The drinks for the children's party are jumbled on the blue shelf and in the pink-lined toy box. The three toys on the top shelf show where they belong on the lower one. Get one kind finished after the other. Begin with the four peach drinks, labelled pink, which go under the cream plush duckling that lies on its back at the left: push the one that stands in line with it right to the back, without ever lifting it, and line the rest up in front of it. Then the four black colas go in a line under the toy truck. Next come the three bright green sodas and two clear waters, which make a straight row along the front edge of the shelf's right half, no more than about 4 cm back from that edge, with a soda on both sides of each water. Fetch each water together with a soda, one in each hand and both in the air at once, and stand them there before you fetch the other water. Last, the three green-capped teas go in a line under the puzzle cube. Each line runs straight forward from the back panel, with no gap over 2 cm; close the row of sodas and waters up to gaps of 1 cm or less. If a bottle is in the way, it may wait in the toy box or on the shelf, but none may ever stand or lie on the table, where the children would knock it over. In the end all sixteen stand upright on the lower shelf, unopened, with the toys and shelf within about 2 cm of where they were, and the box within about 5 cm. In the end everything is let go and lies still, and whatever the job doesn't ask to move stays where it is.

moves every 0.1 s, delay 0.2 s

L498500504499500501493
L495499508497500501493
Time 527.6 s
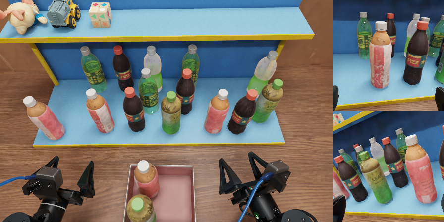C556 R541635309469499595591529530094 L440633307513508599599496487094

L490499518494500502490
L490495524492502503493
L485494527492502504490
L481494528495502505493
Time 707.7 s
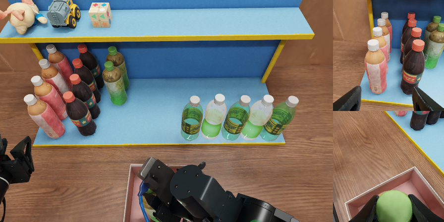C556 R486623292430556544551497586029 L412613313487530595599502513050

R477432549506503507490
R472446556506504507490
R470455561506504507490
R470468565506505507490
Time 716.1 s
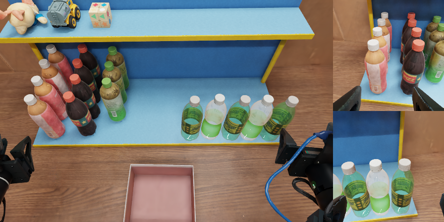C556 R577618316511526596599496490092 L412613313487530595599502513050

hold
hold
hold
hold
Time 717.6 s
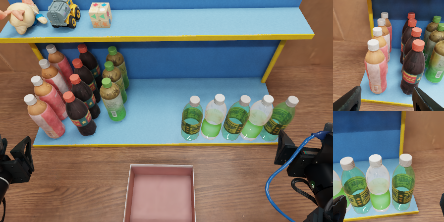C556 R577619316510527596599496491092 L412613313487530595599502513050

done
